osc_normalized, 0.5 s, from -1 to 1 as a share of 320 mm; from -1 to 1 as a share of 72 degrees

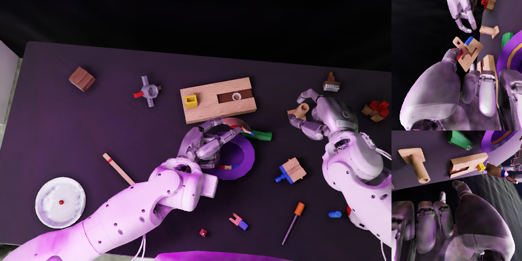R 541 -178 125, 30 49 -82, -90 42 -9, 35, tips -48 -74 199, -45 -117 200, -24 -78 97, -4 -79 90, 16 -86 80. L 466 -17 148, 46 -89 -4, 48 29 -83, 47, tips -48 73 197, -48 132 197, -24 82 99, -5 83 92, 16 87 82. Camera 238 50 953, 26 3 -97, 11 -99 0

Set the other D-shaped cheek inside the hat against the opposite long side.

[-0.097, 0.147, 0.095, 0.051, -0.121, 0.063, 0.21, 0.000, 0.000, 0.000, 0.000, 0.000, 0.000, 0.000, 0.000, 0.000, 0.000, 0.000, 0.000, 0.000, 0.000, 0.000, 0.000, 0.000, 0.000, 0.000, 0.000, 0.000, 1.00, 0.000, 0.000, 0.000, 0.000, 0.000, 0.000, 0.000, 0.000, 0.000, 0.000, 0.000, 0.000, 0.000, 0.000, 0.000]
